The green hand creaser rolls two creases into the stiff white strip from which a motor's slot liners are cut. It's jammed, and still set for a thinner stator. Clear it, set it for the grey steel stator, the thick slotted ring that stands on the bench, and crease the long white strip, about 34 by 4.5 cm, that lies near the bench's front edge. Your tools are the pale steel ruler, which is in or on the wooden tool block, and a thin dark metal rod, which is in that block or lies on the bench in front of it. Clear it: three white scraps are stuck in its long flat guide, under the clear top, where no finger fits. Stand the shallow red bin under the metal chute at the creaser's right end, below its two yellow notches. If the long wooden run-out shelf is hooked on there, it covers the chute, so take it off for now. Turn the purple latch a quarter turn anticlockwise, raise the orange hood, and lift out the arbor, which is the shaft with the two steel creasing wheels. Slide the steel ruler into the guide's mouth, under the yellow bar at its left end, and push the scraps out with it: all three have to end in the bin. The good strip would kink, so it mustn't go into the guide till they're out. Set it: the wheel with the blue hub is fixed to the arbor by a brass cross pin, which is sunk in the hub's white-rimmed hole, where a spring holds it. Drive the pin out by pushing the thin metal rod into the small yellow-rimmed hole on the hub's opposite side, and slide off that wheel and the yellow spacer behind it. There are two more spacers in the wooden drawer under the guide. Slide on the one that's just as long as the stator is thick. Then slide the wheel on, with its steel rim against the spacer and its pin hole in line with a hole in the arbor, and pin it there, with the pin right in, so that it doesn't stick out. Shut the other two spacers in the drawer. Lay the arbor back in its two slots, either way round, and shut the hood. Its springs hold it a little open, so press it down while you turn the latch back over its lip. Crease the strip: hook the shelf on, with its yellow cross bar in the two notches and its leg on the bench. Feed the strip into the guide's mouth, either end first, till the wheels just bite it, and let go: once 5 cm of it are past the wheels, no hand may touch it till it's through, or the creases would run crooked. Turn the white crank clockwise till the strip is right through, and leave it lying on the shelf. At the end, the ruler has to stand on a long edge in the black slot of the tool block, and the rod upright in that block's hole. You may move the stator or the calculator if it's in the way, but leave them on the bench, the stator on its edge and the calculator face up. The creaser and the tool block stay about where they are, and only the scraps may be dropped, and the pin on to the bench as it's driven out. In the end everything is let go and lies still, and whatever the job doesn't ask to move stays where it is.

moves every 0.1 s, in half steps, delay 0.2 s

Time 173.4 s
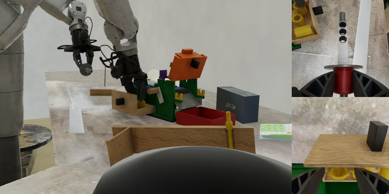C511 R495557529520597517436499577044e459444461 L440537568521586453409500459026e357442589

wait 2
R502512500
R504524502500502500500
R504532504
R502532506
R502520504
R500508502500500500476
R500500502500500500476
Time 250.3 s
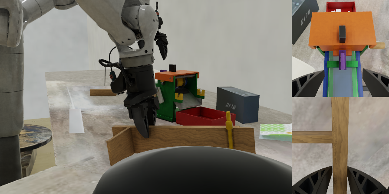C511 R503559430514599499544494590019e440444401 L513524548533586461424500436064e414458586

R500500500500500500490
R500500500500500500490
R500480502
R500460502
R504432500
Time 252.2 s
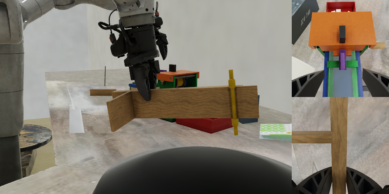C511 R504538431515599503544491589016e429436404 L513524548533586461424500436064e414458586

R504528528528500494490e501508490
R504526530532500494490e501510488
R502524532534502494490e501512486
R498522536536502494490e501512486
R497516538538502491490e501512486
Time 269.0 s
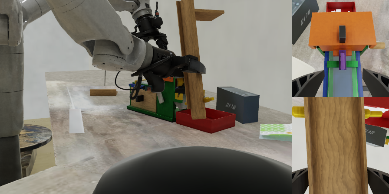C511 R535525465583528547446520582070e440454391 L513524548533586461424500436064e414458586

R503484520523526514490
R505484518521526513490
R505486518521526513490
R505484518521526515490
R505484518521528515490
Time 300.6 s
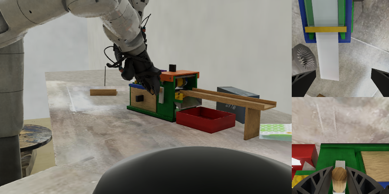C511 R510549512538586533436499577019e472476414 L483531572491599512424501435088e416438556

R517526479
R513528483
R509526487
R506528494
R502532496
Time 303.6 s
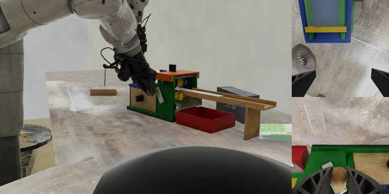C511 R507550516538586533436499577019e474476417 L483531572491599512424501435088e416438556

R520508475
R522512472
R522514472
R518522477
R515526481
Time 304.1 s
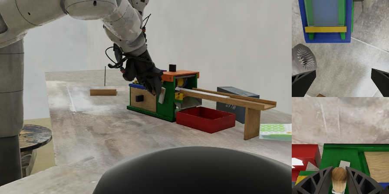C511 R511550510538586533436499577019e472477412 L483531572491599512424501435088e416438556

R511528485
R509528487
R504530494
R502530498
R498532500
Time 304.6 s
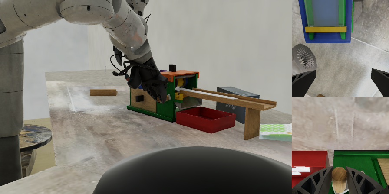C511 R515555506539586532436500577019e471480410 L483531572491599512424501435088e416438556

R498532502
R492530507
R489528511
R487526515
R487526515
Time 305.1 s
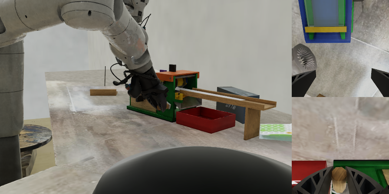C511 R515562506539586533437499577019e472483411 L483531572491599512424501435088e416438556

R483520519
R481514521
R480512523
R478510524
R478502526
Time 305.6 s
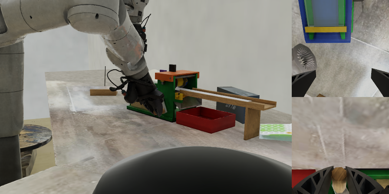C511 R511567510539586532437500577019e474484415 L483531572491599512424501435088e416438556

R478496526
R478492526
R478490526
R476472528
R474458530
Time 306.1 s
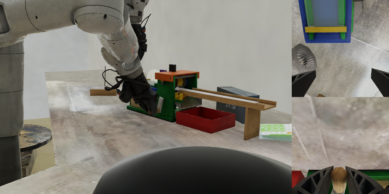C511 R507567515539586532437499578019e476484420 L483531572491599512424501435088e416438556

R485446517
R496444504
R509446487
R518450477
R515472481500500500522
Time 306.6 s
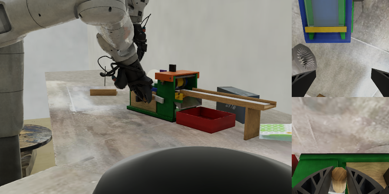C511 R503556520538586533436499577019e476479422 L483531572491599512424501435088e416438556

R505492492500500500522
R500500500500500500516
hold
hold
hold
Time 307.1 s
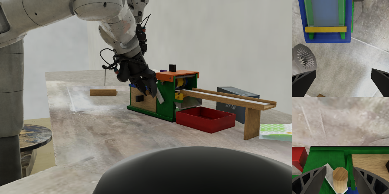C511 R505551517538586533436499577039e474477418 L483531572491599512424501435088e416438556

hold
R483458483500500500540
R464416468500500500540
R477434482502500498537
R494476496502500498518
R498500498500500500507
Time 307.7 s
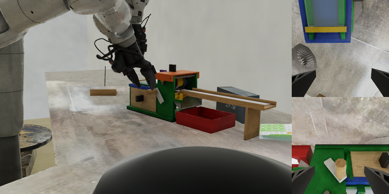C511 R501542513538587532436499577077e472474415 L483531572491599512424501435088e416438556

hold
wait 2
R510496497498498498500e498492502
R531488490491496493500e492472505
R560476474485494487500e485446509
R585462452477494482500e473426510
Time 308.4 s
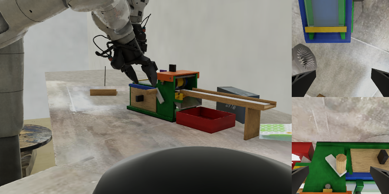C511 R502540513539586532435501576089e470471414 L483531572491599512424501435088e416438556

R603444427472500478500e462416509
R606428409470504478500e452416505
R599420397473508482500e448424501
R578426405479512485500e452440501
R550448435487510489500e468462500
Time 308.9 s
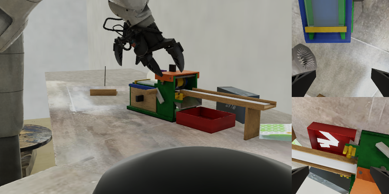C511 R524527497552584514435528571089e463454415 L483531572491599512424501435088e416438556

R520480473494504496500e488486501
R503498492
hold
hold
hold
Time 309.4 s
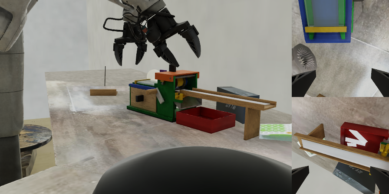C511 R533519486557582505441537572089e457447415 L483531572491599512424501435088e416438556

hold
hold
hold
hold
hold
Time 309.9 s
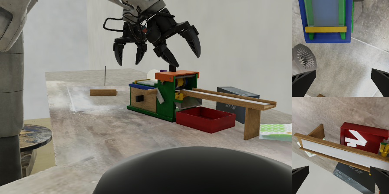C511 R533519486557582505441537572089e457447415 L483531572491599512424501435088e416438556

hold
hold
hold
hold
hold
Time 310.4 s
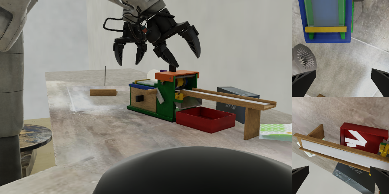C511 R533519486557582505441537572089e457447415 L483531572491599512424501435088e416438556

done
